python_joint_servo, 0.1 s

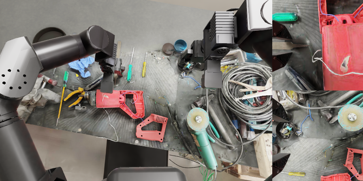R joints 65 -140 -71 -83 -11 -51 85, 455 -168 214, 0 0 -100, 0 100 0, 70. L joints 67 156 41 -83 -6 -37 -43, 454 146 14, 0 0 -100, 0 100 0, 29. Camera 215 24 866, 19 2 -98, 9 -100 0
right.servo_j([1.143, -2.445, -1.243, -1.443, -0.194, -0.883, 1.482])
right.gripper.move(0.070)
left.servo_j([1.162, 2.719, 0.715, -1.446, -0.099, -0.640, -0.757])
left.gripper.move(0.029)

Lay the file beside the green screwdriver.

left.servo_j([1.132, 2.711, 0.717, -1.462, -0.078, -0.655, -0.777])
left.gripper.move(0.030)
